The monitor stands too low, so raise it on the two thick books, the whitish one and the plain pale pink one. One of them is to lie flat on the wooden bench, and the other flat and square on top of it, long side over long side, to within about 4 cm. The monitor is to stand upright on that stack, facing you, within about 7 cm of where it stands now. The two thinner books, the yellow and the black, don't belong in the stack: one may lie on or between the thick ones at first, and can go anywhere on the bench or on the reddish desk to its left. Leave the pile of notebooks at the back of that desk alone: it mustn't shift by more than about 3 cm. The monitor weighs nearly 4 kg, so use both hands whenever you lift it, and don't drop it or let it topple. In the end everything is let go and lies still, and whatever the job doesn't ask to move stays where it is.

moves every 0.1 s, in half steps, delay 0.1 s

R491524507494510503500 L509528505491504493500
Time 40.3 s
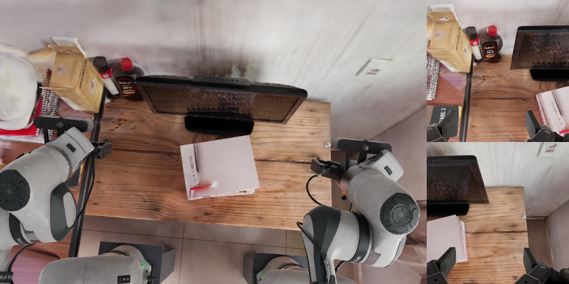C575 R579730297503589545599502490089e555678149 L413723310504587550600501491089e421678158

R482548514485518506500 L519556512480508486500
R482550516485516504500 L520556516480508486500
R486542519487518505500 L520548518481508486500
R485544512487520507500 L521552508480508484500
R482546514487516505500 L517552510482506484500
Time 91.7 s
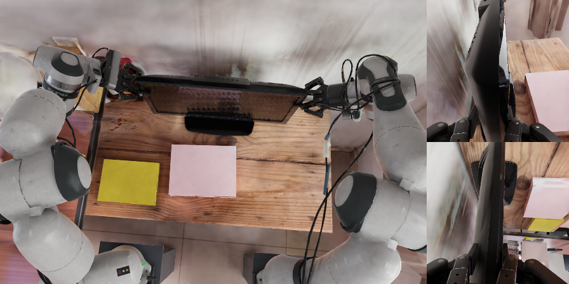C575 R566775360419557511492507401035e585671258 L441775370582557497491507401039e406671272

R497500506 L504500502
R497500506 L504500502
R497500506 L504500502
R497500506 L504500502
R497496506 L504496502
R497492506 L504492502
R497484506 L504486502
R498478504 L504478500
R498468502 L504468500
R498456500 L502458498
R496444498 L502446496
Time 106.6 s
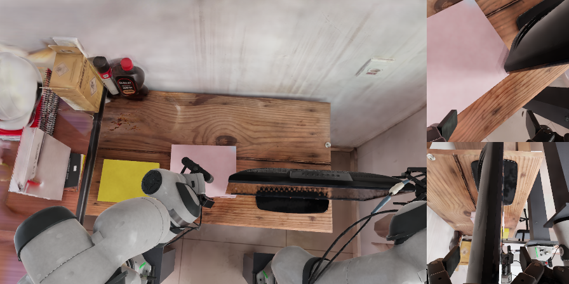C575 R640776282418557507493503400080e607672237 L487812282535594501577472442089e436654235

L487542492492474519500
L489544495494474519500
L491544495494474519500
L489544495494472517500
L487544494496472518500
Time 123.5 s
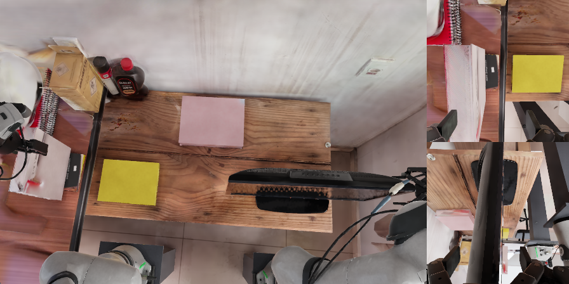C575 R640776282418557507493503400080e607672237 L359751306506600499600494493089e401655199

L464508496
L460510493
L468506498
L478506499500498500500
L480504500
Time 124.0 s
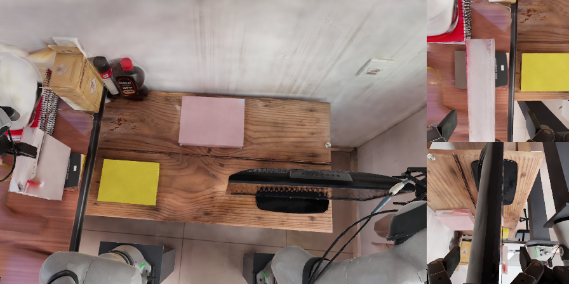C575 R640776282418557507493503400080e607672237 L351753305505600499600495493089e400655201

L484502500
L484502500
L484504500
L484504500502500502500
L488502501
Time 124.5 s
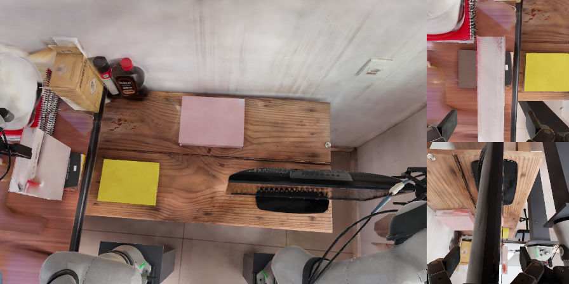C575 R640776282418557507493503400080e607672237 L347754304505600499600495493089e400654203

L494502499
hold
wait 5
L504526498
L506550499
L504570500500500500482
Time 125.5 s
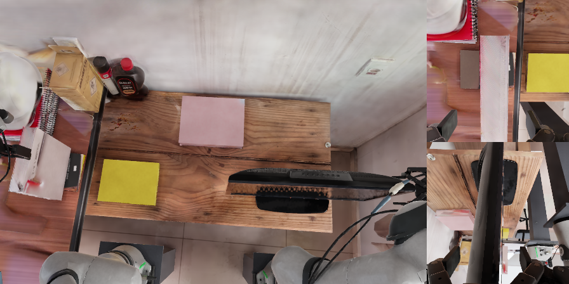C575 R640776282418557507493503400080e607672237 L346757304504600500600496493089e400654203

L502566504500500500482
L502554502500500500471
L502546502500500500482
L500524502500500500460
L500508502500500498460
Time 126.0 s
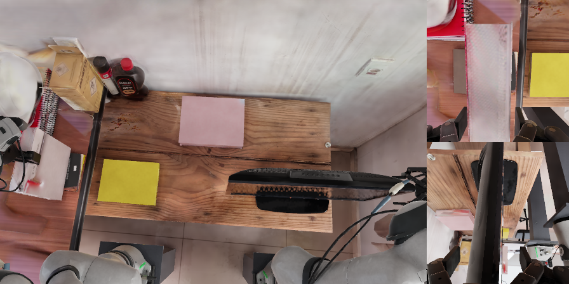C575 R640776282418557507493503400080e607672237 L347771304504600500600496493059e400653210

L500496502500500498460
L500496500500500498460
L500496500500500500460
L500496500500500500460
hold
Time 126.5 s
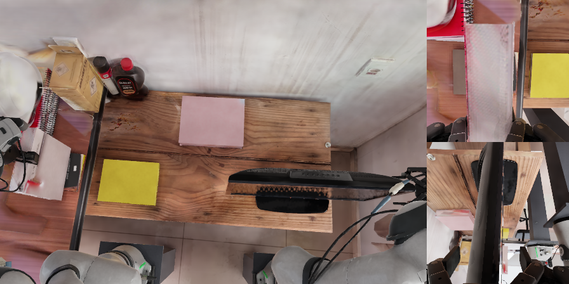C575 R640776282418557507493503400080e607672237 L347772304504600500600496493045e400653210

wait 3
L500490502
L500486502
L498474504
L493468505
L496456504
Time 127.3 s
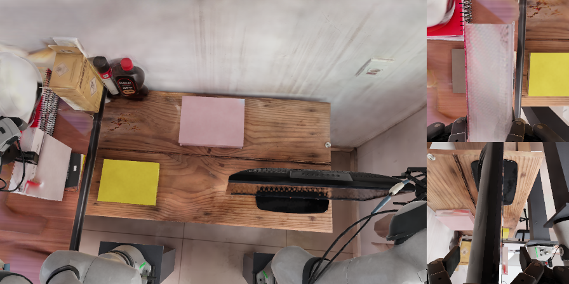C575 R640776282418557507493503400080e607672237 L348769304505600499600495493045e400653209

L496450504
L524458515
L549472526500500500490
L571486534
L546490523
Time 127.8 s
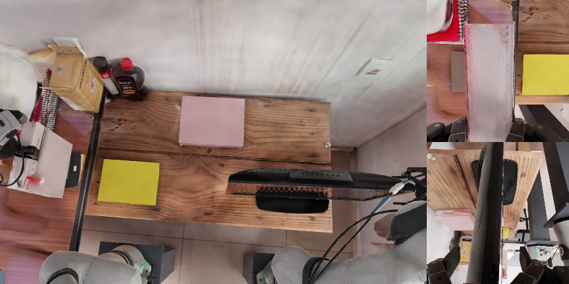C575 R640776282418557507493503400080e607672237 L354761306505600499600495493045e400654204

L536484520500500500490
L546482521
L569480532500500498490
L549486528
L538488520501500494490
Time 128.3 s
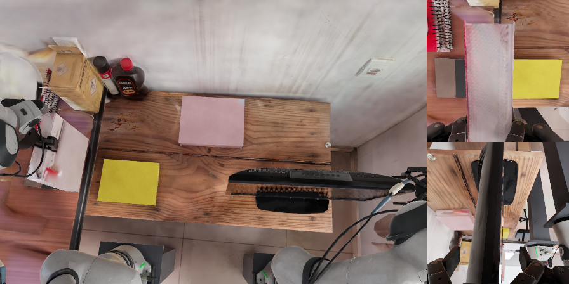C575 R640776282418557507493503400080e607672237 L369758312506600498600494492044e401654205

L544486519499500492490
L571482534499502490490
L549486530
L537490524500498496490
L544488523501498492490
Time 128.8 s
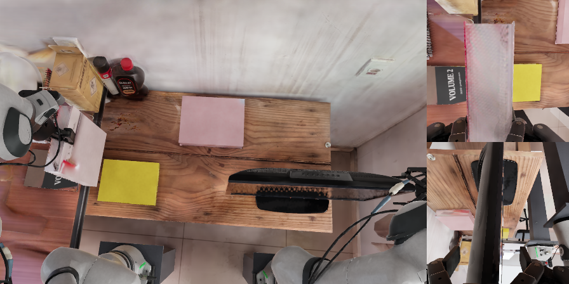C575 R640776282418557507493503400080e607672237 L381756317512599496599488492044e401653207

L571484532501500490490
L551488526501500494490
L540490523500498496490
L543490525501498492490
L571486534499500490490
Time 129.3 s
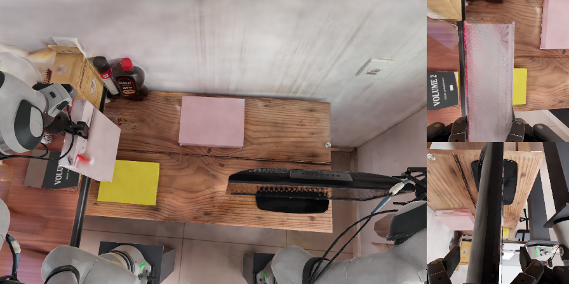C575 R640776282418557507493503400080e607672237 L394755321518598496598482492044e402653210

L551490528499500494490
L541492525501498494490
L546490523503498492490
L571490532501500490490
L553492526501500494490e517496524
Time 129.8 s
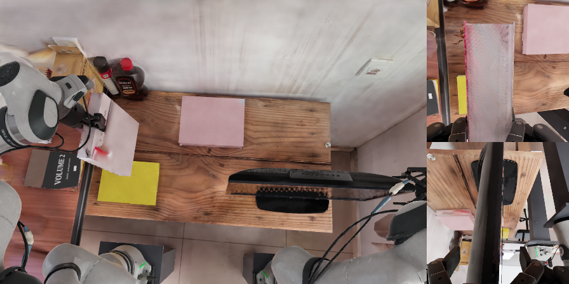C575 R640776282418557507493503400080e607672237 L409753327524597496597475492044e403652215

L541496527501498494490
L543494527501498492490
L569494532501498490490
L553494528501498494490
L543496525503498494490
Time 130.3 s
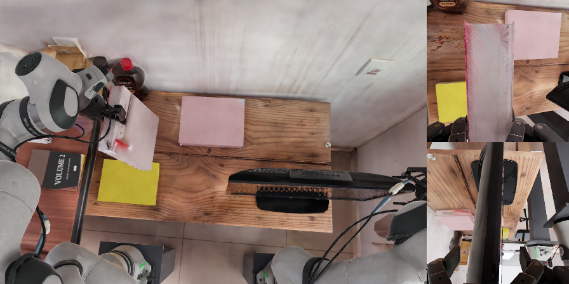C575 R640776282418557507493503400080e607672237 L424753333530595495595470492044e407651222

L545496525501498492490
L569498534501498490490
L553500528501498494490
L543500527503496494490
L545498525501496490490
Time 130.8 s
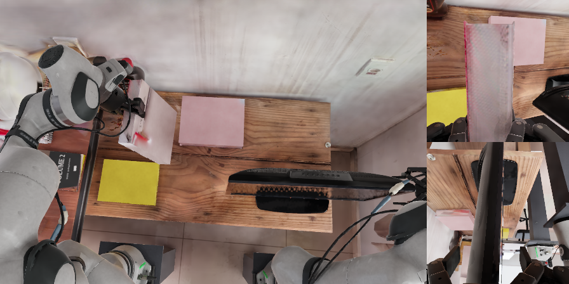C575 R640776282418557507493503400080e607672237 L437754338534594495593465492044e411651228

L569502532501498488490
L553504528501498494490
L543504527503498494490
L543502525503496492490
L567508532501498490490
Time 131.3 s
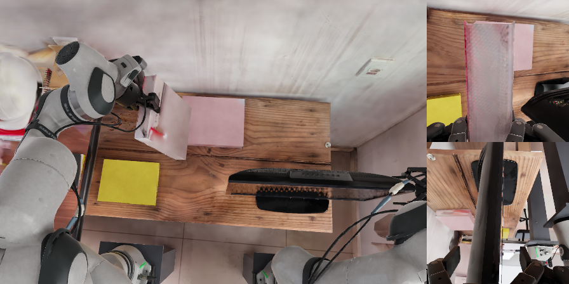C575 R640776282418557507493503400080e607672237 L449756343540592495591460492044e416652234

L551508526501498494490
L543508527501498494490
L543506529503496490490
L565512534503496488490
L549512526503496494490
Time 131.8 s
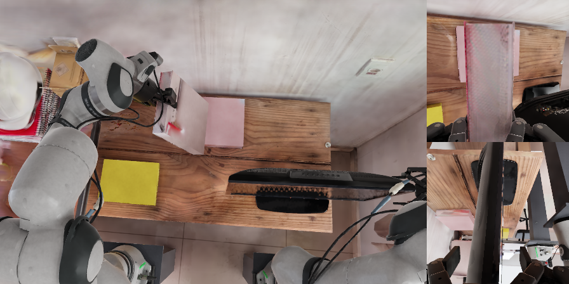C575 R640776282418557507493503400080e607672237 L464760348545589496589454493044e422653240

L541510525503496494490
L541508527501496492490
L563516533503498490490
L549514526503498494490
L541512525503496492490
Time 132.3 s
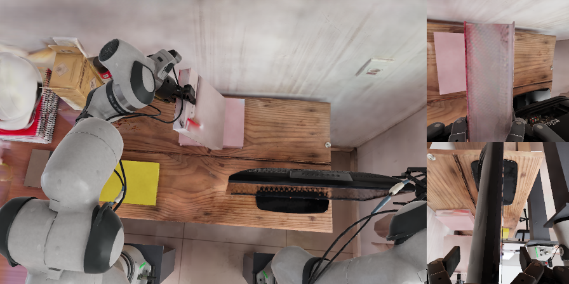C575 R640776282418557507493503400080e607672237 L478765354549587497587450492044e430656248

L539510527501496490490
L555518532501496490490
L545518525503498494490
L528512519502496496490
L514510516503496494490
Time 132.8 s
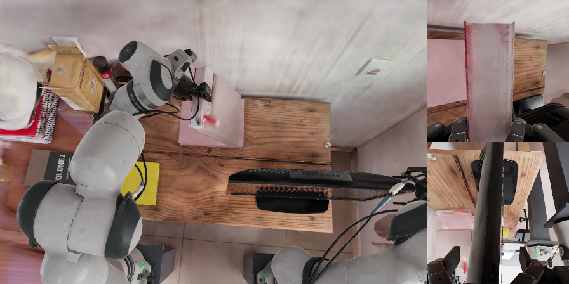C575 R640776282418557507493503400080e607672237 L490771358554584498584446493044e437660254

L518516516501496494490
L518516516
L512508515
L508500515502498496490
L507502513503498494490
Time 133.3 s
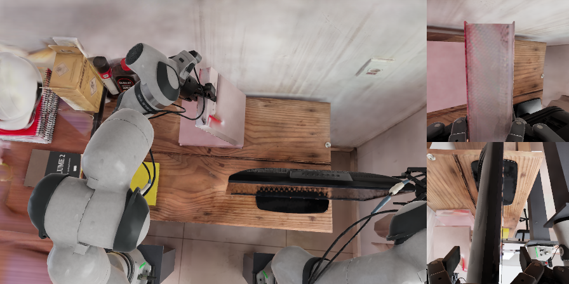C575 R640776282418557507493503400080e607672237 L494775360555583498583445493044e440662257

L507504511
L507504511
L507502513
L505498511
L499496510
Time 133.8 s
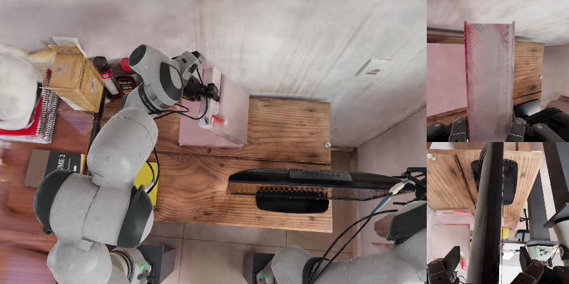C575 R640776282418557507493503400080e607672237 L496777361557582498582443493044e441664259

L495492507
L495492507
L495494506
L497494506
L498494504
hold
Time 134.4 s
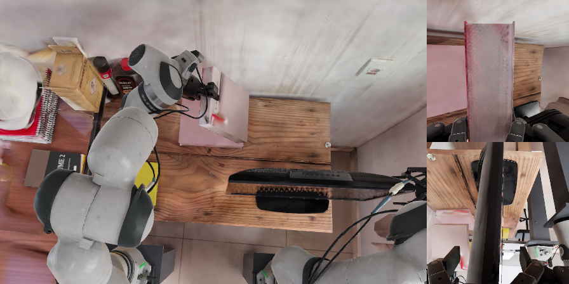C575 R640776282418557507493503400080e607672237 L496777362557582499582443493044e441664259

hold
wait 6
L500516500500500498490
L500532500
L496546502500500496490
L490548503499500494490
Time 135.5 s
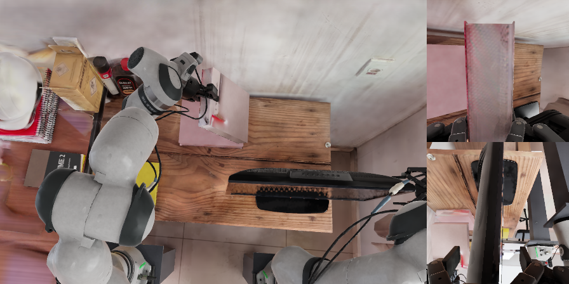C575 R640776282418557507493503400080e607672237 L496781361558581499581442493044e441665260

L483538504499500488490
L479536504499500488490
L473538503498500482490
L468542500499502478490
L462546500497502473490
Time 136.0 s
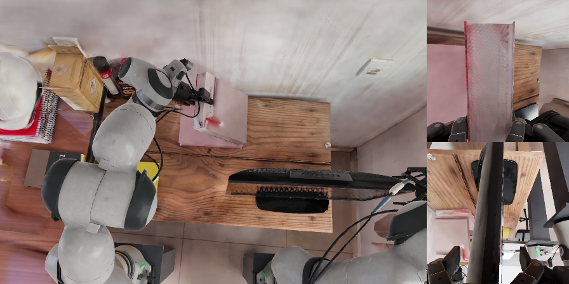C575 R640776282418557507493503400080e607672237 L491790362567574499574433494044e441669267

L460548501497502473490
L464550502498502486518
L468550502498502498518
L468552500499500506526
L468556496498500504519
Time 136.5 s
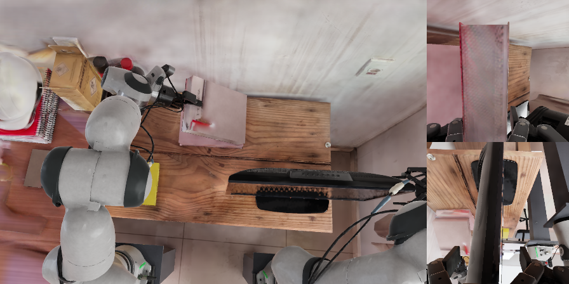C575 R640776282418557507493503400080e607672237 L481799364578563499563422493056e437676276

L466558496498500502517
L474558495498502502507
L485556494498502502515
L487556494498502502507
L491556495498502502509
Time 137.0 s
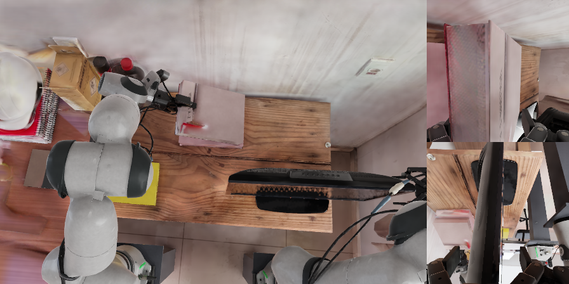C575 R640776282418557507493503400080e607672237 L476810364577563499563423493083e436682281

L491554495
L495554493
L495554491
L499542490
L501536490
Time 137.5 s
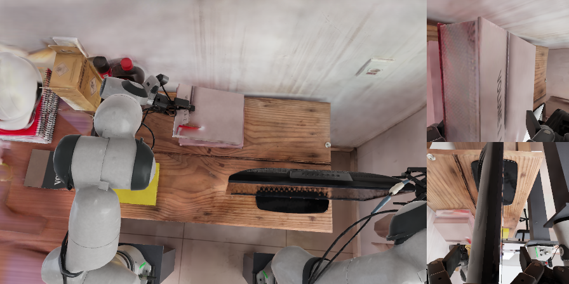C575 R640776282418557507493503400080e607672237 L474820365577563499563423493089e436688286

L503534490
L501540490
L501536490e492518513
L501530490e491514511
L501528488
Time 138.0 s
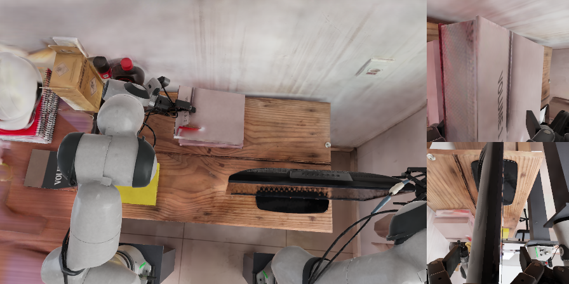C575 R640776282418557507493503400080e607672237 L474824366577563499563423493089e436691288

L501532488
L503532488
L503526488
L501520488
L499516488
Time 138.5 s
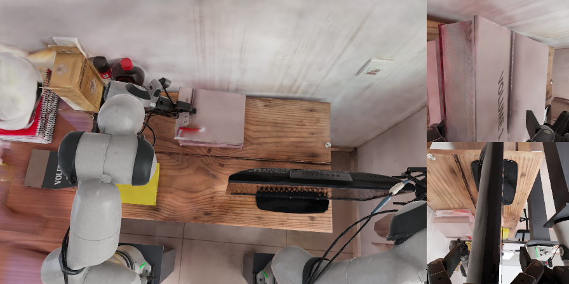C575 R640776282418557507493503400080e607672237 L475827366577563499563423493089e436693289

L499516488
L499516488
L499512490
L498506496
hold
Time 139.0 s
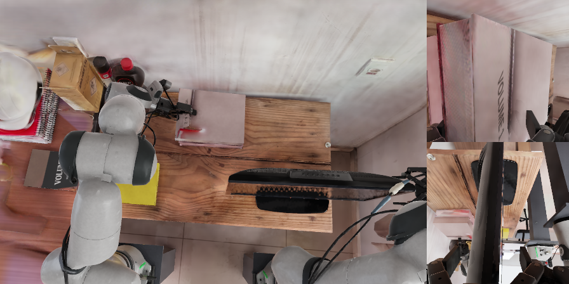C575 R640776282418557507493503400080e607672237 L475829364577564498564423493089e436694290

hold
L490502499
L480502500
L470500499
L468500496
L467496490
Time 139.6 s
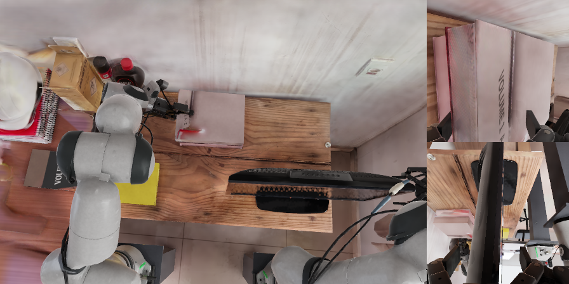C575 R640776282418557507493503400080e607672237 L471829364577564498564423494089e434693290

L465494486
L465464476
L463448468
L479436451512510503491
L490442443526518505491
